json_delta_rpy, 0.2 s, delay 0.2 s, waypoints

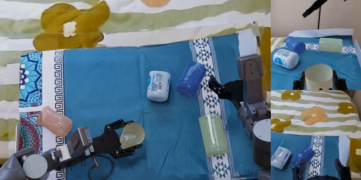R 470 -243 173, 81 9 -58, 12 -99 1, 70. L 364 6 71, 26 -96 -14, -97 -26 -1, 59. Camera 105 20 1121, 34 -3 -94, -8 -100 0

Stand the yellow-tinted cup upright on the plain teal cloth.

{"left": {"position": {"x": -0.8, "y": 0.3, "z": -4.8}, "rotation": {"roll": 0.0, "pitch": 0.2, "yaw": 0.1}, "grip": 0.74}}
